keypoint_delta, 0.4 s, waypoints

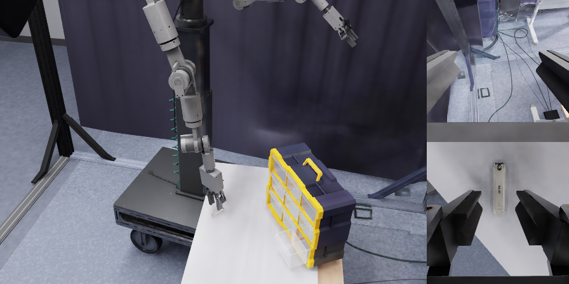R 10 1325 1465, 11 99 10, 70 -1 -71, 35. L 686 852 2100, 69 67 -28, -36 -2 -93, 74. Base. Camera 1381, 0 56 83, 100 0 0

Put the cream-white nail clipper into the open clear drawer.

R508510507485503492493502483 L500502501500499498501499498 B500500500
